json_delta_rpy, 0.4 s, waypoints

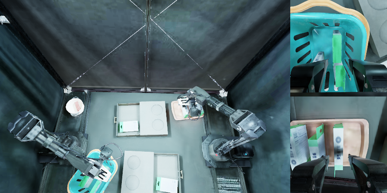R 277 -277 103, 0 -2 -100, -12 99 -2, 35. L -145 231 166, -2 -4 -100, -47 -88 4, 36. Camera -176 11 1138, 45 -1 -90, 2 -100 1

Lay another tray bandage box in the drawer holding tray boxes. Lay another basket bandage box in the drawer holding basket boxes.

{"right": {"position": {"x": -1.1, "y": -3.0, "z": -47.9}, "rotation": {"roll": -0.6, "pitch": 0.6, "yaw": -0.2}, "grip": 0.54}, "left": {"position": {"x": 2.0, "y": 2.0, "z": -79.3}, "rotation": {"roll": 1.3, "pitch": -0.3, "yaw": -0.1}, "grip": 0.56}}
